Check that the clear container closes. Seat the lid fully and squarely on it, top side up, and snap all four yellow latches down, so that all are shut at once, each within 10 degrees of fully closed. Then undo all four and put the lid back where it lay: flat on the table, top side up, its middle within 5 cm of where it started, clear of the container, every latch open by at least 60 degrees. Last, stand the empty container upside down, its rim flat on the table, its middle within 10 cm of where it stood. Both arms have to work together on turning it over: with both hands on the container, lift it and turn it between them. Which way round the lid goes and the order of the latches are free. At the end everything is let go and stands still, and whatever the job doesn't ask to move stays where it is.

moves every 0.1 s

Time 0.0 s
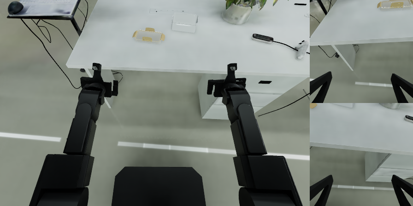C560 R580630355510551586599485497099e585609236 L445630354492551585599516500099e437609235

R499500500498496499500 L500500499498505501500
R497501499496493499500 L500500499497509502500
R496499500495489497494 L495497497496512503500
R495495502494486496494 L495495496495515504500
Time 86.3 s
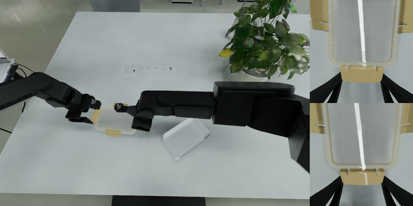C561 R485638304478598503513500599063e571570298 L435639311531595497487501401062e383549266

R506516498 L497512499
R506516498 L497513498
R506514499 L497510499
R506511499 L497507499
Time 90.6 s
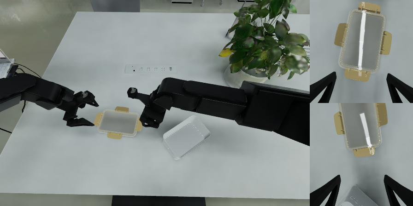C561 R494622303462592494530518594070e590570292 L441630308552586499503497400084e379546260

R526488500492509504495 L527496482498495495500
R528493501493509504491 L528497482498495495492
R527493499492508505491 L531496484499493494492
R532495500492509504495 L534498479498494494500
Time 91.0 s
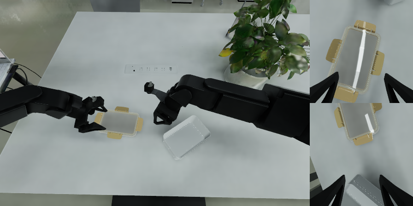C561 R505620302457590488539530587057e600569286 L453629302557582503513495401076e378549257

R521496502495506502500 L522498484498498496500
R519496501496505502493 L524497486498498495500e502513493
R522495499494506504493 L529498488499494495500e504517492
R533497500493509504500 L540499479498495493500
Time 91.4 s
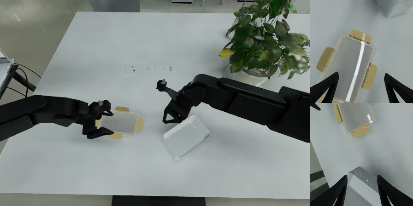C561 R513620302453587484544539581050e608568281 L461629297560579507521493402076e379553254

R526499503496507501500 L529498483497499495500
R521497502496506502492 L527497486498498495494
R522495500494506504492 L529499487499495495494
R531497501493508503500 L540500477497496493500
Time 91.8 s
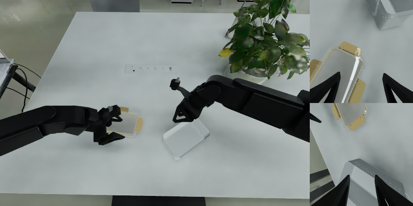C561 R522619301449584481549547574042e615566276 L471629293564576510526490404070e381558253

R526500504496507500500 L529498483497499495500
R522498504497506501493 L526497486498498495500
R524497502494507503493 L529499487499494495500
R535500503493509503500e521494476 L539500477497495494500
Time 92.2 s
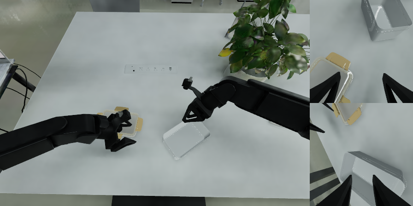C561 R528618300445581479551553568034e621563271 L480629289567573513532487406070e383564252

R529502506496508500500e515496482 L529498482498499495500
R525502505495508501491 L526497486499498496493
R525498503493508503491 L527500487499494496493
R538502505492511502495 L538500477497495493500e520532483
